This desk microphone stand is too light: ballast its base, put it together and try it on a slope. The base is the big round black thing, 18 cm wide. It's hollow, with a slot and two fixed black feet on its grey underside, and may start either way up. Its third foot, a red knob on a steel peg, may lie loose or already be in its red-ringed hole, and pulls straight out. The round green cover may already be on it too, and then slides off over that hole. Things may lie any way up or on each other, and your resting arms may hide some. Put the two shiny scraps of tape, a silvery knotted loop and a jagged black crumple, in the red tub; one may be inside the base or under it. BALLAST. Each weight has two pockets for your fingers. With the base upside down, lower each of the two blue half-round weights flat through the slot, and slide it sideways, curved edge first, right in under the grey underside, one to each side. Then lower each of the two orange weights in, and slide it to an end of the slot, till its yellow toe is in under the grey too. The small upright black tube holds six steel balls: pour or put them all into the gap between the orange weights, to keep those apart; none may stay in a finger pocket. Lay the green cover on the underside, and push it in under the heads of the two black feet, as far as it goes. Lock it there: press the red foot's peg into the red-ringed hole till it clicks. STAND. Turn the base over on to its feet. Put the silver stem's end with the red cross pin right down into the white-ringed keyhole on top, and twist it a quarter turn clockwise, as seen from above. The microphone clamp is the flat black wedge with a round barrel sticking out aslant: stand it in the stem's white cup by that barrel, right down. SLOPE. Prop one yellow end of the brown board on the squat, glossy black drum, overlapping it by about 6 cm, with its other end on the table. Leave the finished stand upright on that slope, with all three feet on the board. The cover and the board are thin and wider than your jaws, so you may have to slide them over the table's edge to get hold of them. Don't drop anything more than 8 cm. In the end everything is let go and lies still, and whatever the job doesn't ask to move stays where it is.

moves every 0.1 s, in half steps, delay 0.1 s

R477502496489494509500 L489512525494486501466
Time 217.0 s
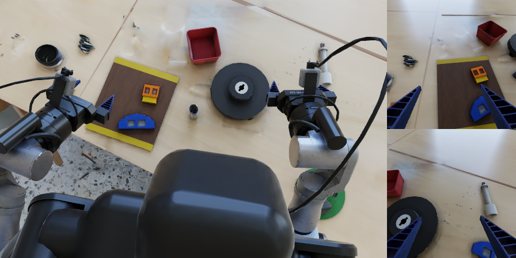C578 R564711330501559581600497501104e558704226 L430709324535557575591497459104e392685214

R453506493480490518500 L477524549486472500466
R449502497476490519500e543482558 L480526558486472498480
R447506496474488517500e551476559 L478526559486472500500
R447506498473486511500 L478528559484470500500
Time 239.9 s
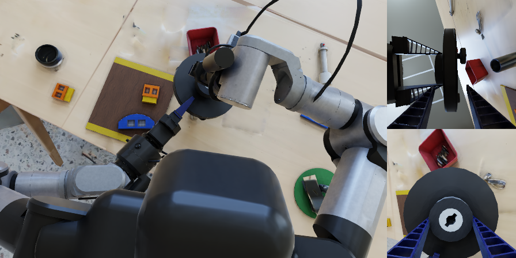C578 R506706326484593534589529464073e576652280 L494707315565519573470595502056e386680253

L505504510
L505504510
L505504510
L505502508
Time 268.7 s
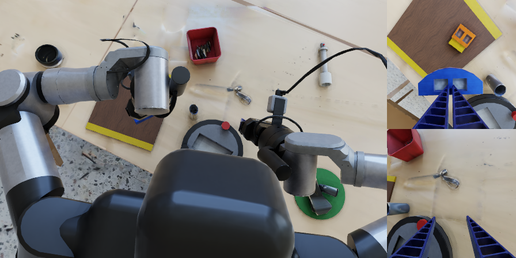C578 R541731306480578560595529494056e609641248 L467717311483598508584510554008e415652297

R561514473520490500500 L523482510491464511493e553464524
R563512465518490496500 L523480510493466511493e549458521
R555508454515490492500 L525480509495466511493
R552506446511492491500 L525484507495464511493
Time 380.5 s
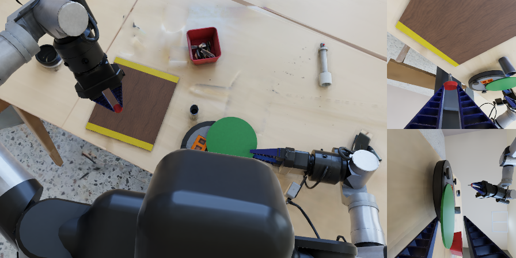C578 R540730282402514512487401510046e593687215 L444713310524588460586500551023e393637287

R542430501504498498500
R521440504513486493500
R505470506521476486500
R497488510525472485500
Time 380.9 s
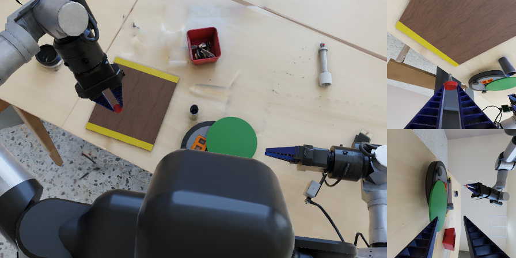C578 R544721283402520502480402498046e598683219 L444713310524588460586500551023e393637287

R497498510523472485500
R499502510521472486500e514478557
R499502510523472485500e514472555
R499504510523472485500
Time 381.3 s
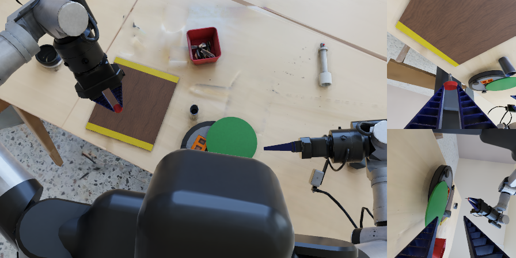C578 R544721284405530488473406479046e599680229 L444713310524588460586500551023e393637287

R499504510522472483500
R499502512523472485500
R499502510523472485500
R497502510521474486500e507470542
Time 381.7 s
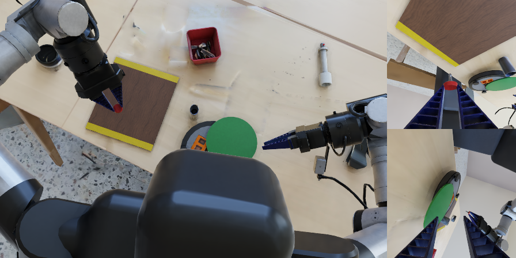C578 R544723286413543475469415458046e600676239 L444713310524588460586500551023e393637287

R495502511523472485500e509466541
R497504510522472483500
R497504510523472485500
R497502510523470485500
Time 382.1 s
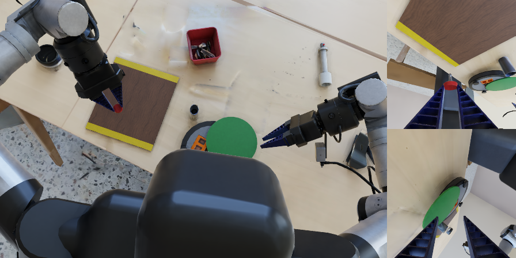C578 R543724289427559466472428436046e600670247 L444713310524588460586500551023e393637287

R495500511523470485500e501470532
R495500511523472487500e503466530
R499502510523472485500
R497504510523472485500
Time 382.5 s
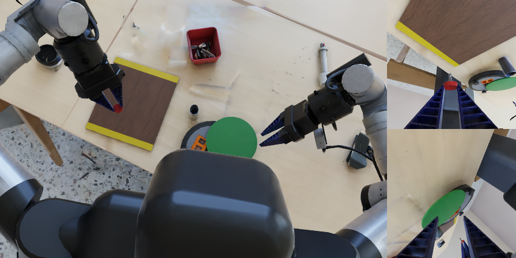C578 R543725291441572463481443420046e599666253 L444713310524588460586500551023e393637287

R495502513523472485500
R495502511523470485500
R493500511523470487500e500470520
R495502511523472487500e502466518
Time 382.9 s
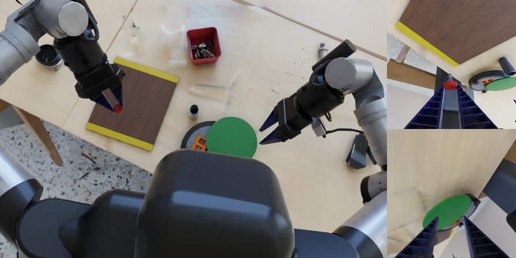C578 R542725293455582465492457410046e599663257 L444713310524588460586500551023e393637287

R499502508523472485500
R497502510523470485500
R497502510523470485500
R495502511523472485500
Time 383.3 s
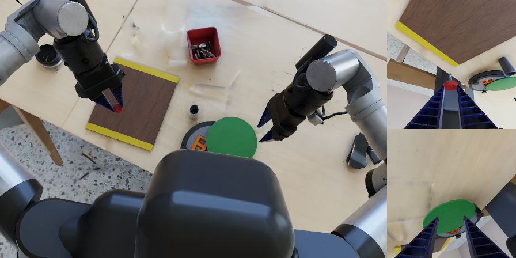C578 R542726295472592471507472404046e598658260 L444713310524588460586500551023e393637287

R493502511523472487500
R493502511523470487500e499478512
R493502509523470487500e499476512
R497500510525470485500
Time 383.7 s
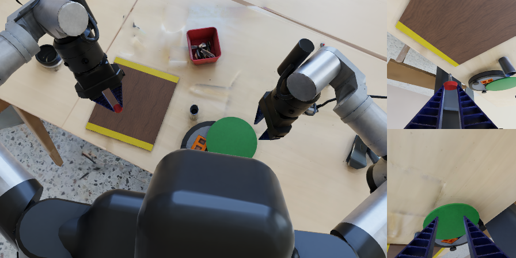C578 R542727298486598483526487404046e597655263 L444713310524588460586500551023e393637287

R495502511523472485500
R495502511523472485500
R493502509523470487500
R492500503511482495500
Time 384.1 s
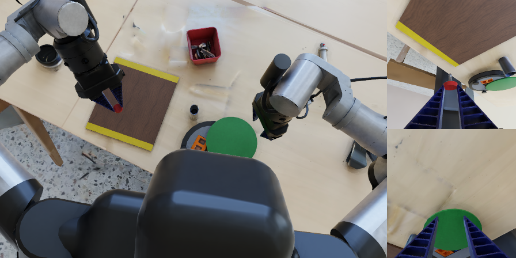C578 R542727301500600499544499410046e597654264 L444713310524588460586500551023e393637287

R496500498
hold
hold
R500518498
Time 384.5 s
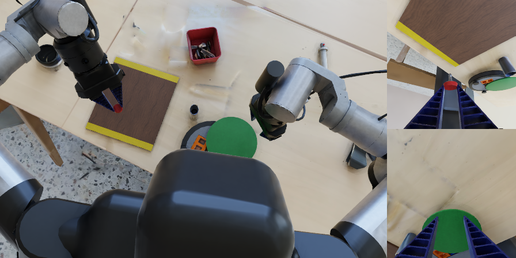C578 R541728301500600500546500411046e596654264 L444713310524588460586500551023e393637287

R502536498
R502540496
R500532496
R494518497
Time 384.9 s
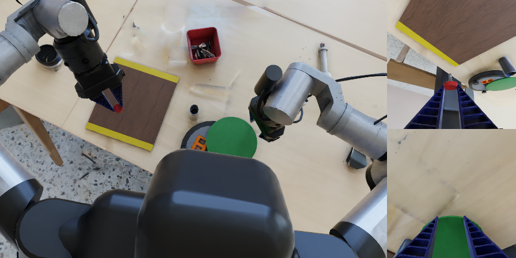C578 R541734301500600500546500411046e596656264 L444713310524588460586500551023e393637287

R489506495
R477500494
R469500491
R465500490
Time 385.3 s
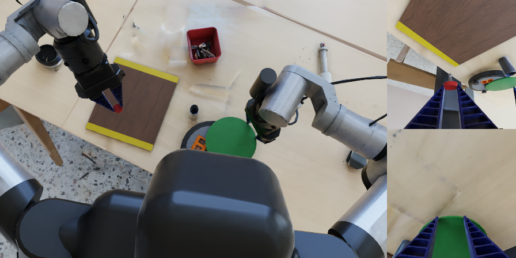C578 R537735299500600500546500411046e594658265 L444713310524588460586500551023e393637287

R469500491
R467498492
R467498492502496500500
R467500494502488500500
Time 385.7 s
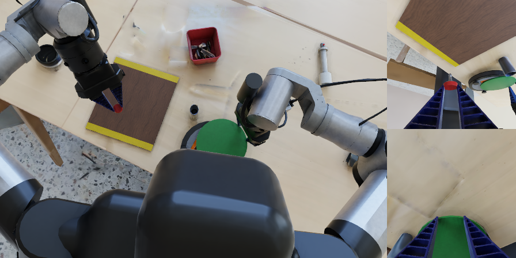C578 R531735298500600500546500411046e590659268 L444713310524588460586500551023e393637287

R467500496500484500500
R470500503500476500500
R477500509500468500500
R481500508500468500500
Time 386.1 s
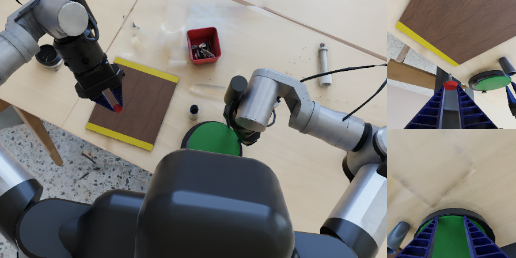C578 R525735298500600501562501422046e586660271 L444713310524588460586500551023e393637287

R483500508500470498500
R490500503498482498500
R493502495
R495504490
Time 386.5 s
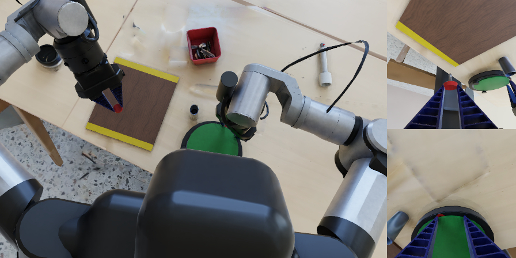C578 R523735299500600500572500431046e582659274 L444713310524588460586500551023e393637287

R495502490e502492502
R495502490e504490502
R497502488
R494500485
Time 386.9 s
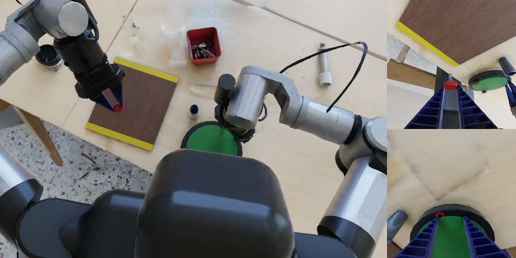C578 R521735298501600500572500431046e582659274 L444713310524588460586500551023e393637287

R494500485
R497502490
R499502494
R499502494
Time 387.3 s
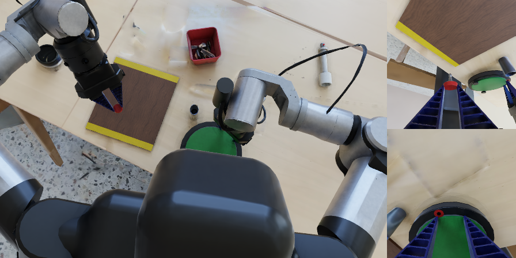C578 R521735297501600500572500431046e582659274 L444713310524588460586500551023e393637287

R499502494
R499502494
R499502494
R499502494
R499502494
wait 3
R502472502500500502500 L524504497
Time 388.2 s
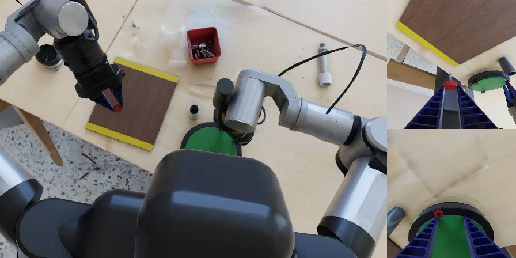C578 R521735296500600500572500431046e583658274 L444713310524588460586500551023e394637288

R507442505 L546506495
R504434516504500502500 L547506493
R519466508517498510500 L551506492
R534492494528494519500 L563508491
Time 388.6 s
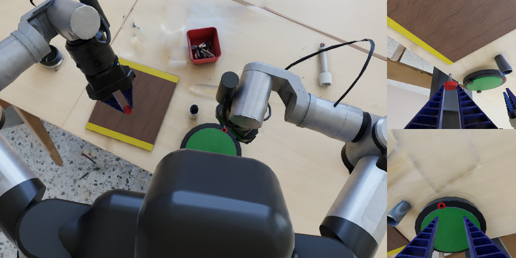C578 R523726297496600505573506432046e588654270 L453714309524588460586500552023e397639290

R538512484530492521510 L571508490
R531518485531490523510 L570508492
R528520483528490521506 L569508490
R527516485528490521500 L569508490
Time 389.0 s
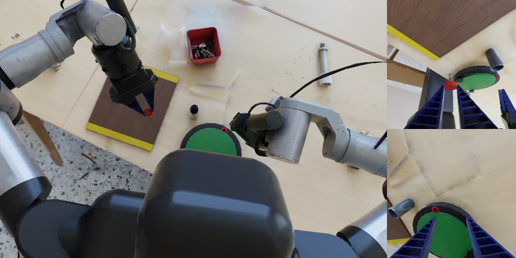C578 R530730294477593528574536443056e606651249 L469716307524588459586500551023e405641295

R523514485528488521500 L569508490
R525514487530490519500 L570508492
R523514487528488517500 L568508495
R521514486528486517500 L568508495
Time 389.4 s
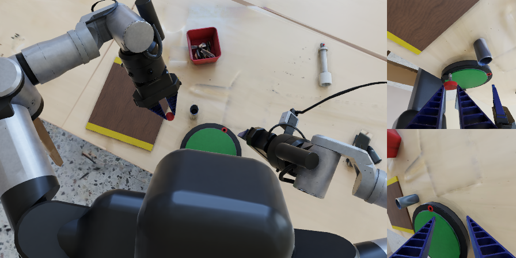C578 R533732292462582543572555459056e614647233 L482717305524588459586500551023e413643298

R521514490526486517500 L560506495
R521514488524486517500 L552506494
R515510492524482517500 L550506497
R511508493522478516500 L550506497
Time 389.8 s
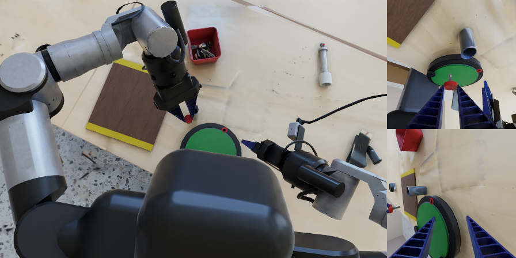C578 R535733289444565551566572480056e616643225 L494718304524588459586500551023e422645301

R510504497514474515500 L550506497
R506504497508470515500 L550506495
R506502499504466516500 L550506495
R506506497498468516500 L550506497e540516502
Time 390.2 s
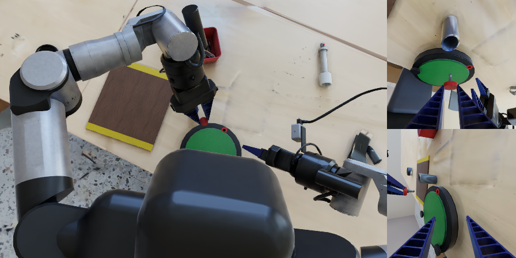C578 R534733286425553541557582498056e614641232 L504719303524588459586500551023e431647302

R506504501496468515500 L550508497e542518499
R508506501494470515500 L548508495
R507504505499484508500 L526506497
R508508503495486507500 L520510500
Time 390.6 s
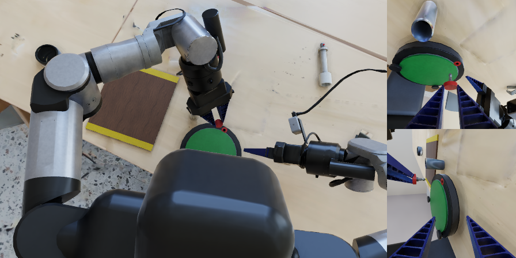C578 R535734285414545524547588504056e611645243 L513721302524588459586500551023e439650302

R504504498489480511500 L524516499
R509506505493482509500e484536522 L524516497
R509506505495486507500e489534511 L514516500
R507504507496492504500 L508516499
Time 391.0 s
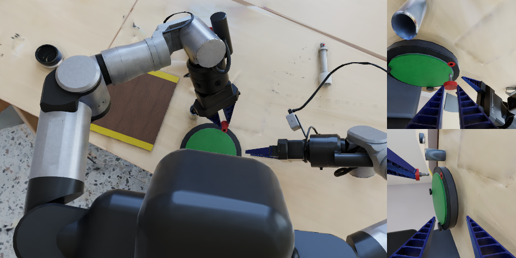C578 R535734283408539508539592502056e608650248 L517724302524588460586500551023e443651302

R505502508496494504500 L504516500
R505502506496494504500 L504514500
R502504504498494502500 L504512500
R504504504498494500500 L504512498
